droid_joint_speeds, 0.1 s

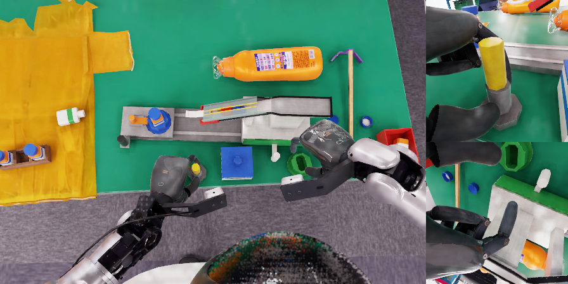R joints -26 -47 48 -114 24 35 13, 316 -194 138, -5 22 -97, 84 54 8, 44, tips 26 117 127, 35 132 154, 23 95 76, -2 102 77, -25 106 74. L joints 1 7 -40 -82 -62 9 14, 307 48 26, 26 -44 -86, -96 1 -29, 24, tips 44 -130 103, 47 -130 146, 20 -97 66, 0 -104 68, -17 -108 66. Camera 145 9 985, 24 0 -97, -1 -100 0

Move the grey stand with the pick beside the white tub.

[0.00, 0.00, 0.00, 0.00, 0.00, 0.00, 0.00, 0.52, 0.000, 0.000, 0.000, 0.000, 0.000, 0.000, 0.000, 0.000, 0.000, 0.000, 0.000, 0.000, 0.000, 0.000, 0.000, 0.03, 0.03, 0.00, -0.07, -0.02, 0.01, 0.01, 0.58, 0.008, 0.020, 0.038, 0.000, 0.000, 0.000, 0.000, 0.000, 0.000, 0.000, 0.000, 0.000, 0.000, 0.000, 0.000]
